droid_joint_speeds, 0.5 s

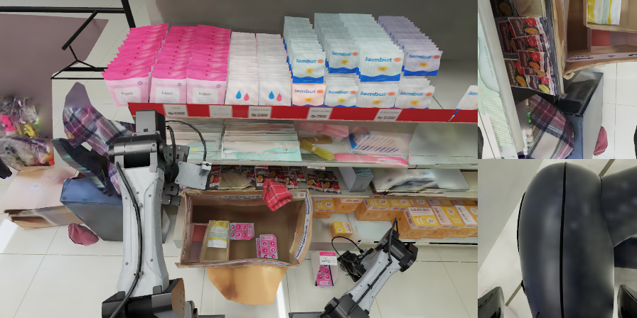R joints -52 183 86 26 -15 8, 276 -479 47, 40 -8 -91, -78 -55 -29, 73. L joints 7 89 113 -90 8 104, 312 213 735, 41 -9 -91, -90 13 -42, 98. Camera -59 73 1268, 63 -3 -77, -3 -100 2

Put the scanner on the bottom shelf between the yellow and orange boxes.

[0.02, 0.08, 0.12, -0.03, 0.00, 0.01, 0.26, 0.00, 0.00, 0.00, 0.00, 0.00, 0.00, 0.00]
